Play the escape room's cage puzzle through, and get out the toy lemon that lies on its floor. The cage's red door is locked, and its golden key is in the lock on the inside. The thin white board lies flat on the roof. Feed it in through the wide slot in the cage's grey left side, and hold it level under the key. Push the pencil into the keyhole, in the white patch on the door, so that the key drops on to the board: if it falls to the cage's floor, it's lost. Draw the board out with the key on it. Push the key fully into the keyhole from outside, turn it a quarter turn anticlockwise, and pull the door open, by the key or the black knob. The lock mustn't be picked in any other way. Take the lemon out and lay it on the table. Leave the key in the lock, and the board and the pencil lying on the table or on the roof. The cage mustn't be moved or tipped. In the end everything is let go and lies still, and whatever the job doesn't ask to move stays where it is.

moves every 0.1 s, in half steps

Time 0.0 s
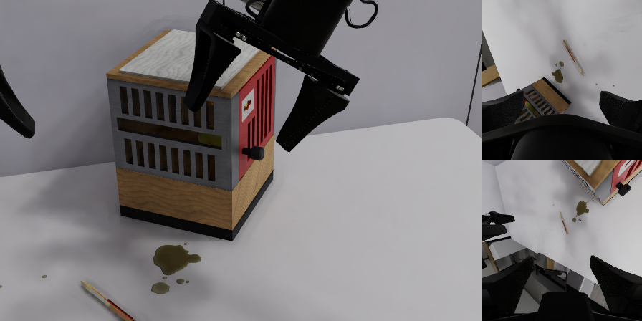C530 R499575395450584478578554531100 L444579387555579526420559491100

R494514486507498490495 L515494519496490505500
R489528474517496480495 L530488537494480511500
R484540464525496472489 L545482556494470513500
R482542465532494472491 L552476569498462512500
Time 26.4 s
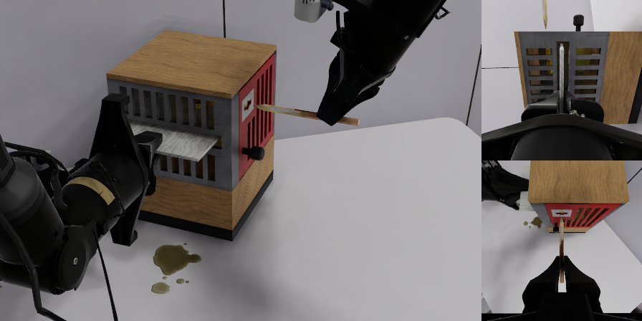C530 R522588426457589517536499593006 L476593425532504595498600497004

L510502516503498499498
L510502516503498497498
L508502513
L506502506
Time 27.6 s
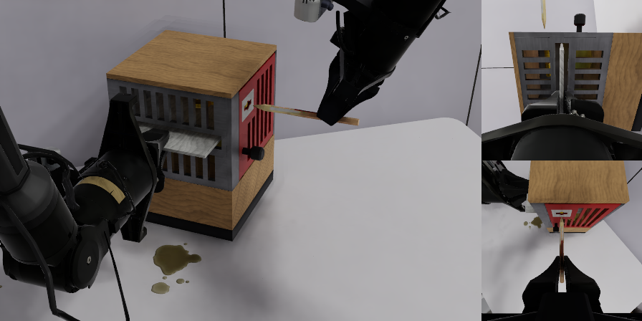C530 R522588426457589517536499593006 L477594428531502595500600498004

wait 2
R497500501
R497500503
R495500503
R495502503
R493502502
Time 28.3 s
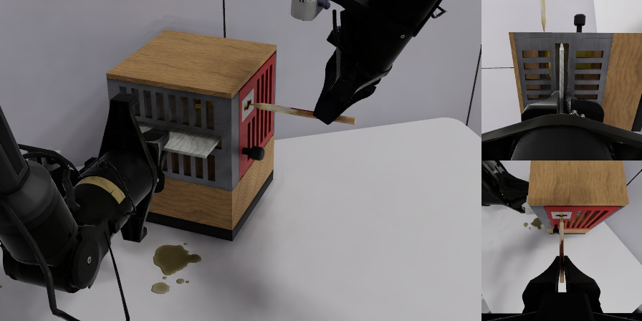C530 R521588427456588517536500593006 L477594428531502595500600498004

R495502503
R494500505
R494500505
R495500503
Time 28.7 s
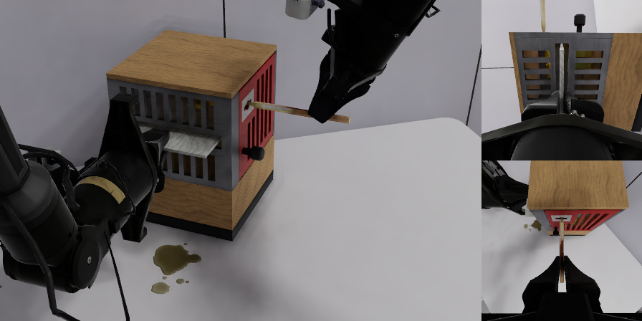C530 R520588427456588517536500593006 L477594428531502595500600498004

R495502503
R497502503
R497502503
R495502503
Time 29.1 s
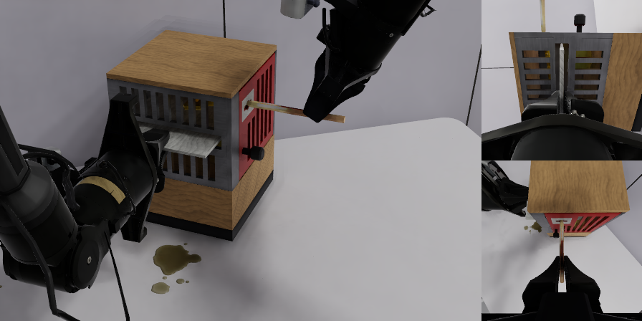C530 R518588428456588517536500593006 L477594428531502595500600498004

R492502504
R490502505
R489500507
R490500505
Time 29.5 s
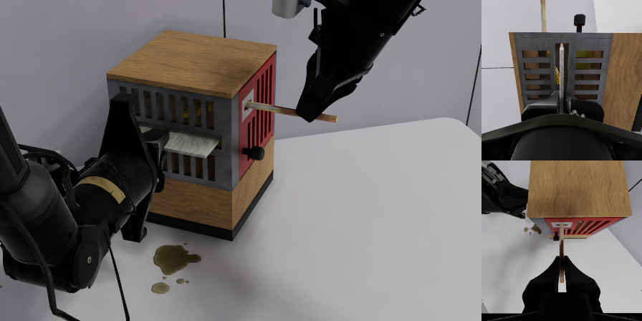C530 R516588428456588517537501593006 L477594428531502595500600498004

R490500505
R487500507
R490500505
R494500505
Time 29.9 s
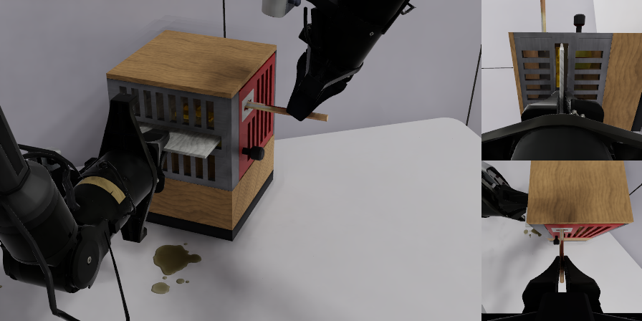C530 R514588429456588517537501593006 L477594428531502595500600498004

hold
hold
hold
R504500499
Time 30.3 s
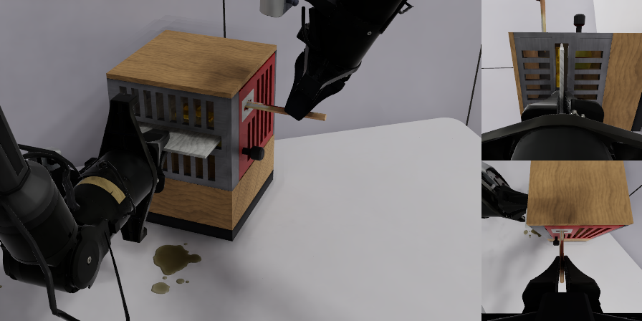C530 R514588429456588517536500593006 L477594428531502595500600498004

R504502499
hold
hold
hold
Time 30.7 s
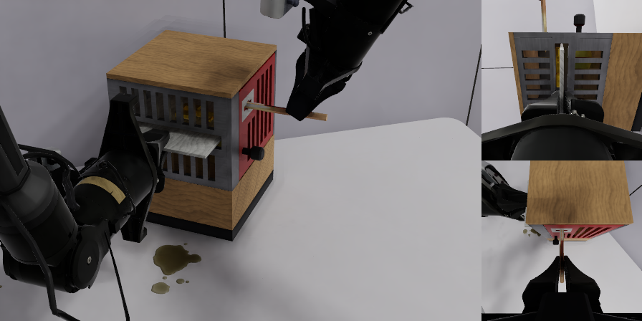C530 R514588430457589517536500593006 L477594428531502595500600498004

hold
R513500493
R524500489
R534500486 L499506497
R538502485 L497510495497500501498
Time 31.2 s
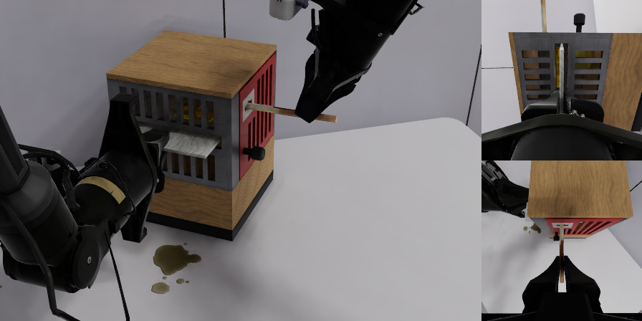C530 R517588428457589517536499593006 L477594428531502595500600498004

R546502481 L493510483495500503498
R551502478 L488512471492500504498
R562514490499508504494 L483508461490500505498
R570524505498516506494 L482502459490500505498
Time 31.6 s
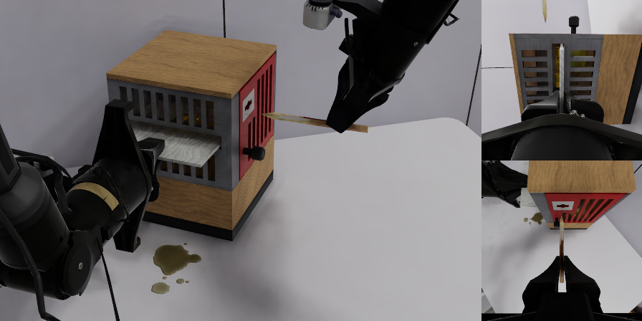C530 R526590425458589516536501593006 L476595424531506595498600494004

R551520512500516506494 L486502470492500504498
R543526528503520505494 L486502472494500505498
R541536542503526505494 L484504472494500505498
R542542547501528504494 L484504470492500504498
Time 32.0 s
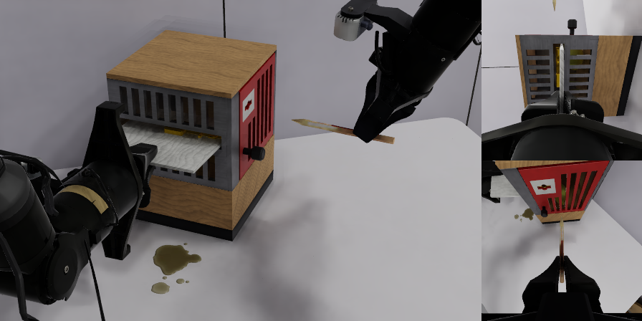C530 R534595428458588520546502589006 L474594419531509595497600491004

R545552550499530502494 L484500470493500502498
R547558550499532502494 L482500471495500503498
R548556549501530503494 L482500471495500503498
R551558550501532503494 L482500471495500503498
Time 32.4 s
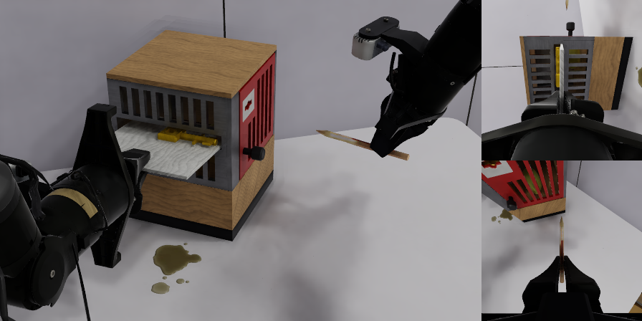C530 R540603435461588525558503581006 L473593415531512594496599488004

R553560552502530501494 L482498469495500503498
R553560552503532499494 L484498470
R554560555504530499494 L483498467495500503498
R552554554505530497494 L482496469
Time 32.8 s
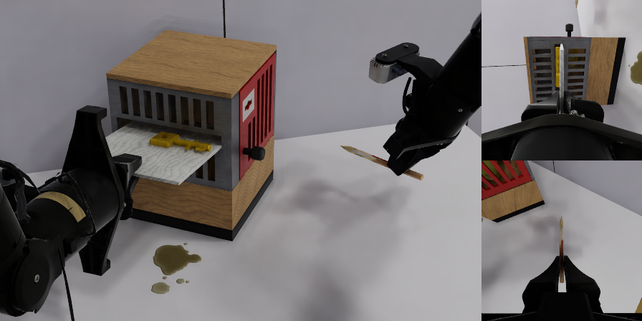C530 R548614442465589530570503572006 L471592410531514594495599486004

R549546551507526498494 L482496469495500503498
R537530541507520498494 L486498477
R526526531504514499494 L485496474
R518524522504510499494 L482498469
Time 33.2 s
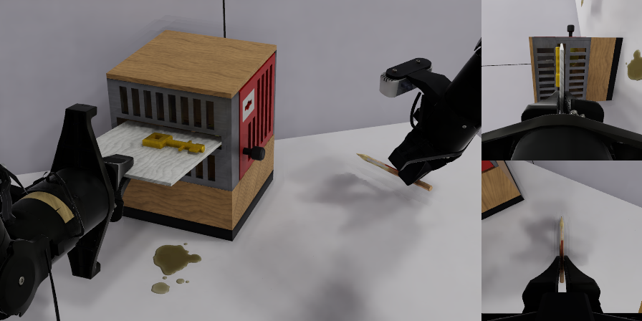C530 R552620446469589534576501565006 L470590406531516594495599485004

R515526519504508499494 L483498467495500503498
R514518515504506499494 L486498477
R513514512503506499494 L487496481
R512512510502506501494 L487500481
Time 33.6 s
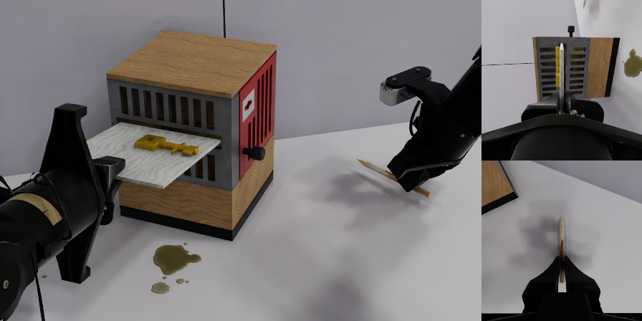C530 R553623447469589535576501565006 L469589403531517594495599484004

R512512508 L488502479
R512512510 L487502481
R512512508 L487500481497500501498
R510512507 L486498483
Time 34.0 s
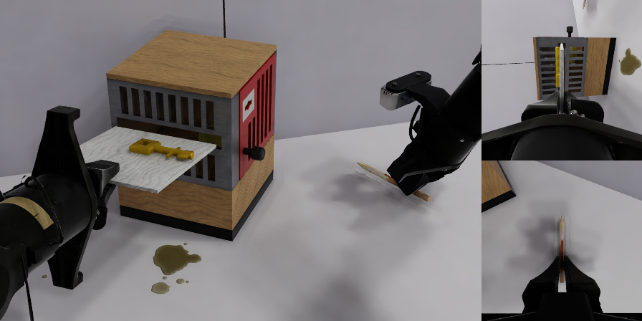C530 R553624448469588535576501564006 L467588400531518593494598483004

R510508507 L490500486
R511506506 L492504491
R511504506 L494506494
R511504506 L493504496
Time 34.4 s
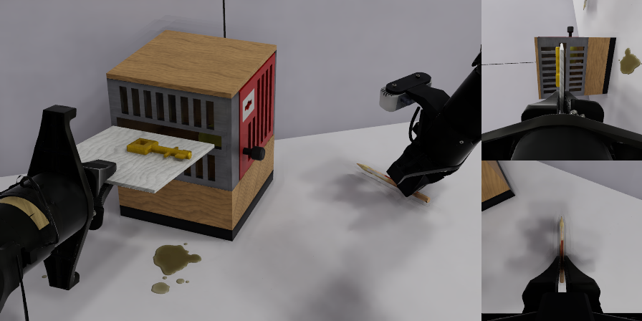C530 R553625448469588536577501564006 L467588400531518593494598483004

R511504506501504498524 L493504496
R510504503501504498524 L493506496
R506502502501504498517 L495504496
L497502497
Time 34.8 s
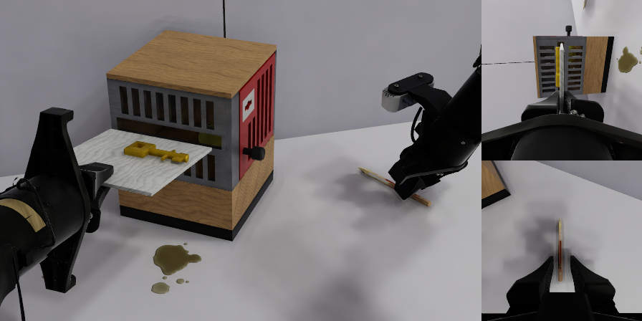C530 R554625449471588537578500563029 L466588399531518593494598483004

hold
hold
hold
hold
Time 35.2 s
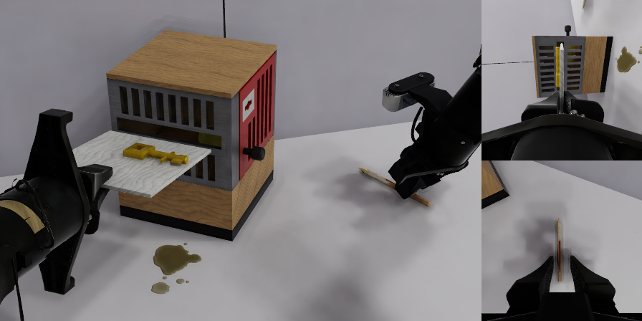C530 R554625449471588537578500562029 L466589399531519593494598482004

hold
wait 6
R497476495500496500500
R496450492499494497500
R485444474499480496507
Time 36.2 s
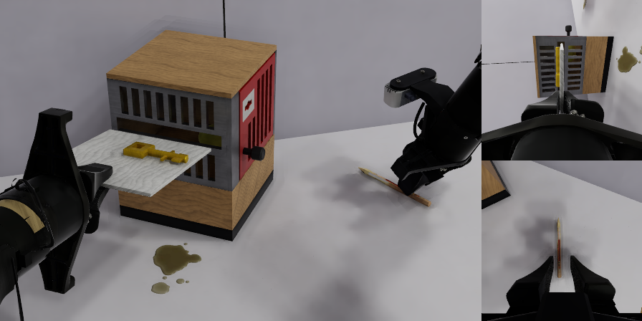C530 R555622448472589537578498563031 L466588399531518593494598483004

R473448460497466495507
R466458449497454495510
R462464442495450494507
R464466440496448492510
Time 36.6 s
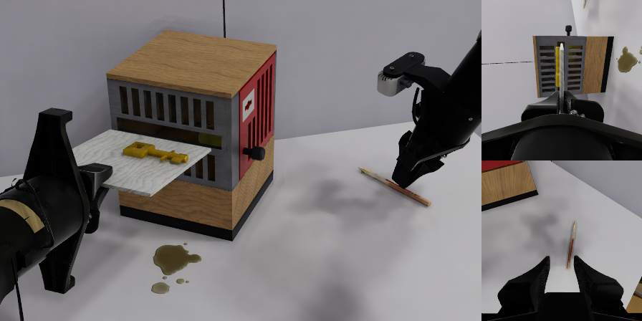C530 R551615441468590529562497578043 L466588399531518593494598483004

R466466443497448491507
R467466444497448491509
R467466444497448491506
R467466444499448491508
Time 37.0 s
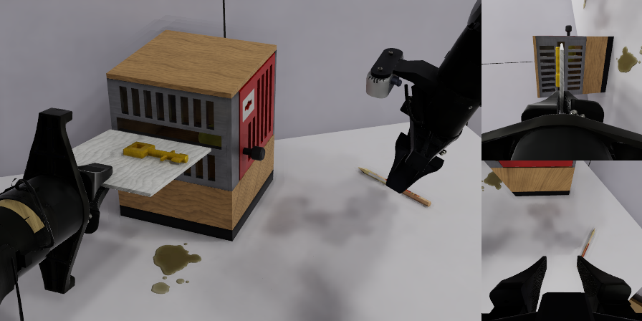C530 R546610433466592519539495592055 L466588399531518593494598483004

R469466446499450491506
R471466447499450491509
R471466447499450491506
R473466447499448489508 L519504491497504501498
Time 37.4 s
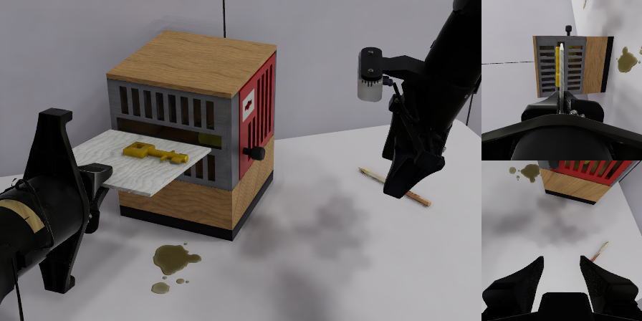C530 R541606425468594510513494599065 L466588399531518593494598483004

R471464451501448490506 L540506481497508501498
R473464454501450490508 L562510471497512501498
R474464456501452492506 L577512463497514503498
R482472469500466494500 L557510472497510503498
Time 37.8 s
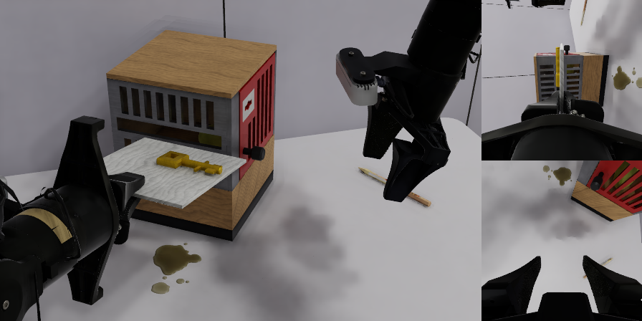C530 R537602418471596502487494599074 L476589394538519591493598482004

R482472469500466494505 L559512472497510503498
R481472467502462492505 L565516472497512503498
R483474474502468494500 L556516476497512503498
R482472471502466494500 L561518479499514504498
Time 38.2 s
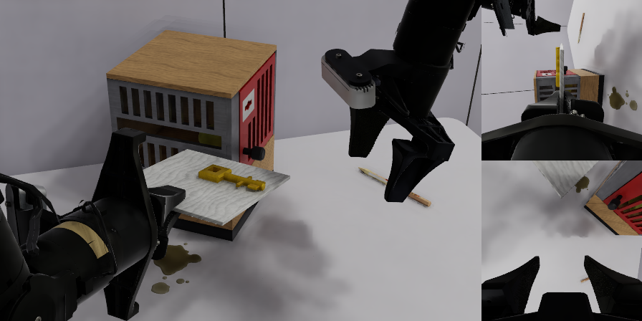C530 R534599414475597498469495595079 L485590390544520588492598482004

R481470467500462494500 L571520482499514504498
R488474473500468494500 L561516488501512504498
R485472468501464492505 L566516498504514501498
R483472467501462492505 L569516507504514501498
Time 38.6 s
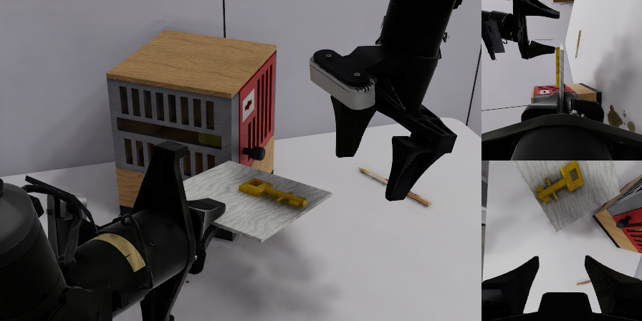C530 R532597409480598494453496588082 L495592388550520584490598483004

R486476472502470494500 L558514508504512499498
R487476475500470494500 L557510514504512499498
R489476476500472494500 L551512516504510499498
R491476476500472494500 L551512518505510497498
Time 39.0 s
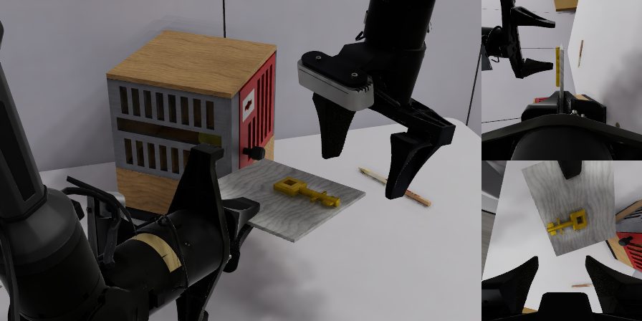C530 R529594405484598491440497580083 L502593391554517582491599486004

R492480479499476496500 L546512514504510499498
R493480483501480496500 L539512510504508499498
R492482485501482496500 L533508508503508499498
R494482486501482498500 L529506507503506499498
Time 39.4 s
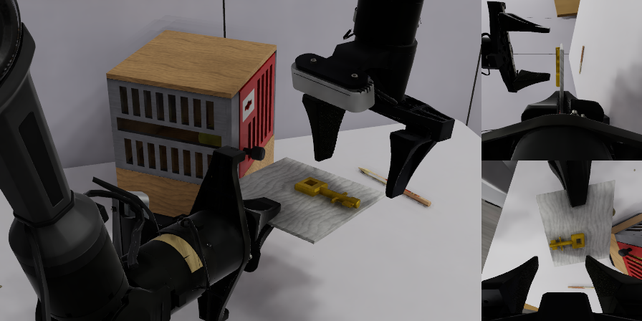C530 R528593403488599491432499573083 L507595393557515581491599488004

R494482486499484497500 L529506509503506499498
R496482486499484497500 L527508508503506499498
R494482486501486498500 L527508508503506499498
R495484488501486498500 L523508505
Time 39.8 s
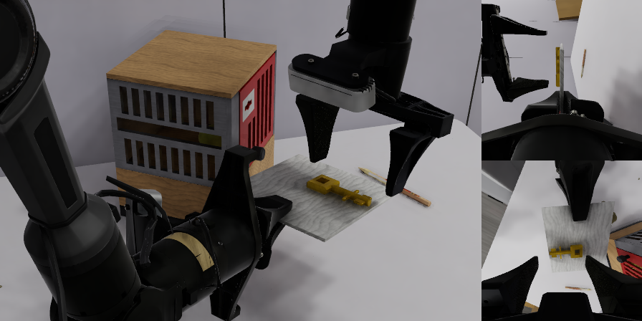C530 R527592401490599490427499568083 L510595395559514580492599489004

R499486491501490498500 L518506504
R500488494499494497500 L515504500
R501490496 L513504500
R499490496 L511504497
